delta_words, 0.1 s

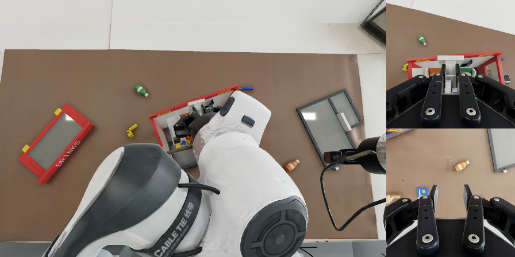R 381 550 7, -1 100 -1, 100 1 6, 40. L 23 481 110, -15 85 51, 96 1 27, 17. Camera 890, 2 99 14, 100 -2 0

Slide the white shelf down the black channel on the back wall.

R right 0 close 1 L right 51 down 50 away 12 tipnear 2 ccw 4 tipright 1 close 17
